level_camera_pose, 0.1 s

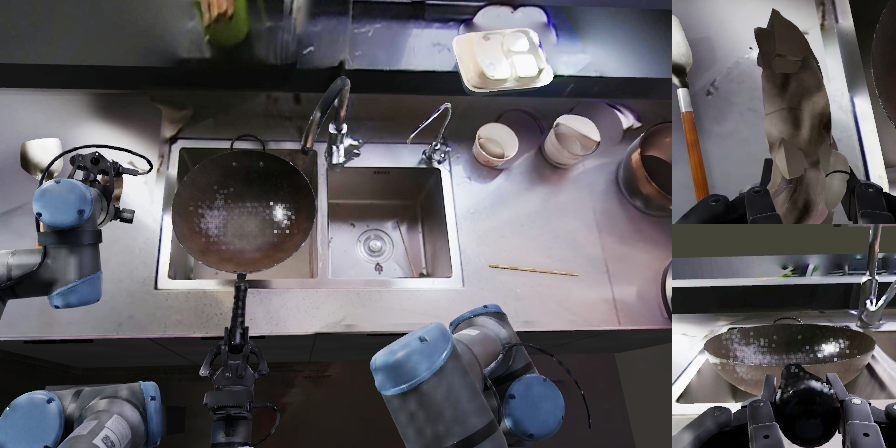R -123 1071 163, -3 13 99, 100 0 3, 36. L -398 987 393, -17 93 34, 97 21 -10, 41. Camera 1396, 7 93 36, 100 -8 0
R469768291497513599600500503036 L401747348483593534597521490041

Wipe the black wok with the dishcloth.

R469757294497522597600500503000 L401747348483593534597521491002
